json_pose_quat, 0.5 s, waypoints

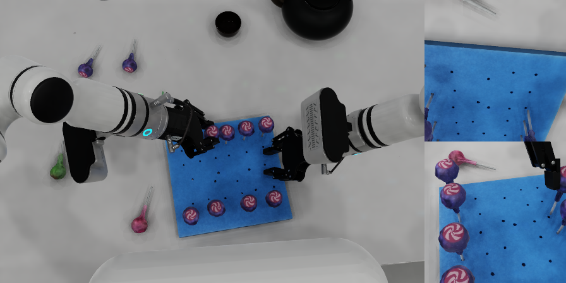R 317 -101 24, 6 58 -81, 100 -10 1, 31. L 355 3 86, 11 -57 -81, 98 19 0, 23. Camera 103 20 774, 33 -3 -94, -8 -100 0
{"right": {"position": [0.317, -0.101, 0.024], "rotation": [0.205, -0.704, -0.640, -0.230], "gripper": 0.031}, "left": {"position": [0.355, 0.003, 0.086], "rotation": [0.236, 0.607, 0.733, -0.195], "gripper": 0.023}}

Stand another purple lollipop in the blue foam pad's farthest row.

{"right": {"position": [0.315, -0.104, 0.021], "rotation": [0.203, -0.705, -0.641, -0.225]}, "left": {"position": [0.353, 0.002, 0.081], "gripper": 0.012}}
